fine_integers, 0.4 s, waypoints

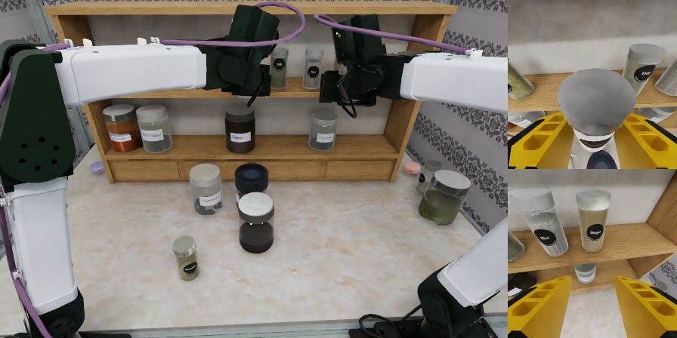R 405 -218 302, 90 -19 -39, -19 -98 2, 56. L 426 3 325, 94 -3 -33, -5 -100 -6, 42. Camera -229 12 530, 82 -3 -57, -4 -100 0
40504,-21752,30207,25120,-2265,16530,5560,42598,256,32482,-25436,1137,-18123,4213

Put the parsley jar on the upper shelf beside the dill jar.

40497,-21755,30213,25117,-2266,16533,5530,42770,598,34478,-25351,820,-18772,0
